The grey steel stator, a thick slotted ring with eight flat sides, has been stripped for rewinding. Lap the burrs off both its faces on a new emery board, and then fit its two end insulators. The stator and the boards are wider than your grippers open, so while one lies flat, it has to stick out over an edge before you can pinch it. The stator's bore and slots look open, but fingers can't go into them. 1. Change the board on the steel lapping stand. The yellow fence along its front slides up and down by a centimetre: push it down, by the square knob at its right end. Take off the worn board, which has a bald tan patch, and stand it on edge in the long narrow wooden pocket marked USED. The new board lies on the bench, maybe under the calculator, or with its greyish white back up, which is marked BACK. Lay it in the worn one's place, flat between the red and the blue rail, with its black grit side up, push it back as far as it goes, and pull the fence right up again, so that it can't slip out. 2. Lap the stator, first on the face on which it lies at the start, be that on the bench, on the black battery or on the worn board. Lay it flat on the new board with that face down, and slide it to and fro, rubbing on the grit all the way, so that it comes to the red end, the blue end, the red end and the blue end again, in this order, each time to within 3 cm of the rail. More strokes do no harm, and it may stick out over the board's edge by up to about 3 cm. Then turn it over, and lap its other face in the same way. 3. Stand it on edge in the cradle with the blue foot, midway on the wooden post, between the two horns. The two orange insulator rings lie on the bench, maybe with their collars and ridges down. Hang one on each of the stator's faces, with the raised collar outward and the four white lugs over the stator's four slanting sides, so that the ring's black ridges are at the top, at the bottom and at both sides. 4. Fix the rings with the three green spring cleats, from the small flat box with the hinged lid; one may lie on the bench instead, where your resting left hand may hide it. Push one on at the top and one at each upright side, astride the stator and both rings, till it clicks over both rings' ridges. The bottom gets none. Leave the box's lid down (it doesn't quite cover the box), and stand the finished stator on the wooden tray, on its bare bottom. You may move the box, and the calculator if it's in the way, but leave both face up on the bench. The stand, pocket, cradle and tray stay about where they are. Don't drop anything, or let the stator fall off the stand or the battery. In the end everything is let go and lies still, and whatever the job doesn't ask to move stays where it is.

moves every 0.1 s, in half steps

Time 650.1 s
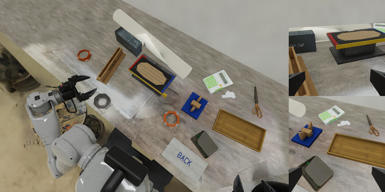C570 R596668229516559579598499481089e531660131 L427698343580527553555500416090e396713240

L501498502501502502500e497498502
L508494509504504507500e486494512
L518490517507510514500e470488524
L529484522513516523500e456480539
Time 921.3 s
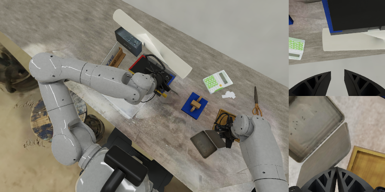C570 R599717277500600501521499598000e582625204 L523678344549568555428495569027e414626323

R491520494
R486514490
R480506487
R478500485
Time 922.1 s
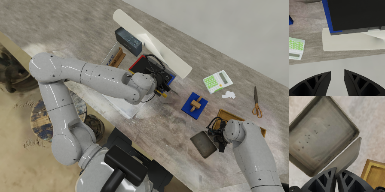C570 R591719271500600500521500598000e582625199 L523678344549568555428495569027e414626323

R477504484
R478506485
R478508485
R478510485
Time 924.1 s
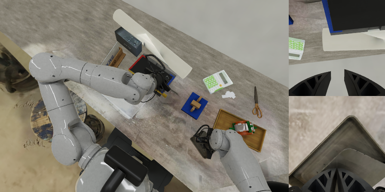C570 R580729264500600500521500598000e583628195 L523678344549568555428495569027e414626323

R499508498
R499508498
R499508498
R499508498
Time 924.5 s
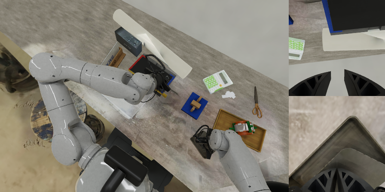C570 R580730264500600500521500598000e584628195 L523678344549568555428495569027e414626323

R498508497
R499504498
R499504498
R500506500
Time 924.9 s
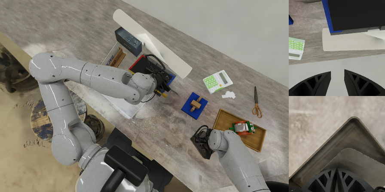C570 R579731264500600500521500598000e584629195 L523678344549568555428495569027e414626323

R500508500
R502508499
R502508499
R502508499
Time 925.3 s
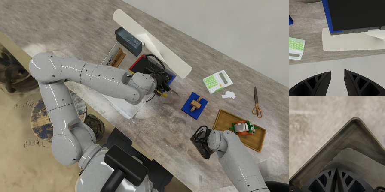C570 R579733264500600500521500598000e584629195 L523678344549568555428495569027e414626323

R502504499
hold
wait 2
R502460499500502500540
R502420499500502500540
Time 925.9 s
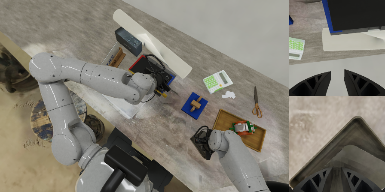C570 R579728263500600499522501598020e583628194 L523678344549568555428495569027e414626323

R500400507502500499540
R499400506502498499530
R501440504503500501517
R502480506503500501507
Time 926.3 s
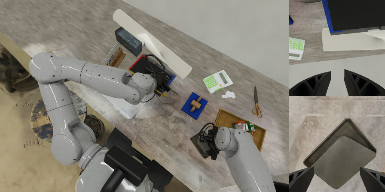C570 R579713264500600500522500598059e581624189 L523678344549568555428495569027e414626323

hold
hold
hold
hold
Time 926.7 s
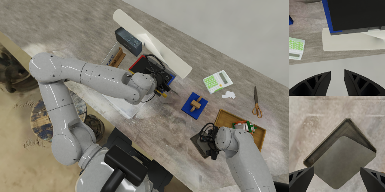C570 R579713264500600500522500598060e581624189 L523678344549568555428495569027e414626323

hold
hold
hold
hold
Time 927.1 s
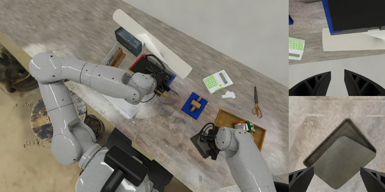C570 R579713264500600500521500598060e581624189 L523678344549568555428495569027e414626323

hold
hold
hold
hold
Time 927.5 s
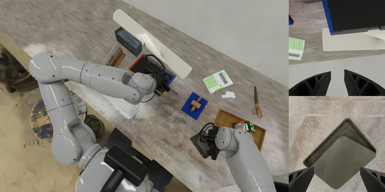C570 R579713264500600500521500598060e581624189 L523678344549568555428495569027e414626323

done
